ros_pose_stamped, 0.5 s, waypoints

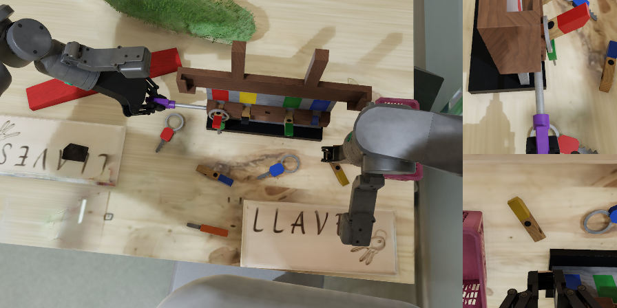R 355 -104 116, 18 0 -98, -14 99 -2, 14. L 413 238 93, 4 -71 -70, -100 -6 1, 10. Camera 130 53 841, 27 5 -96, 17 -99 0
right_pose: {position: {x: 0.3552, y: -0.1043, z: 0.1158}, orientation: {x: -0.069, y: 0.994, z: -0.006, w: 0.090}}
right_gripper: {position: 0.0138}
left_pose: {position: {x: 0.4129, y: 0.2382, z: 0.0926}, orientation: {x: 0.674, y: -0.630, z: 0.279, w: 0.267}}
left_gripper: {position: 0.0099}

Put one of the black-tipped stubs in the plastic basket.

right_pose: {position: {x: 0.4323, y: -0.2188, z: 0.1087}, orientation: {x: -0.146, y: 0.987, z: 0.009, w: 0.070}}
right_gripper: {position: 0.0000}
left_pose: {position: {x: 0.4127, y: 0.2380, z: 0.0926}, orientation: {x: 0.674, y: -0.630, z: 0.279, w: 0.267}}
left_gripper: {position: 0.0010}
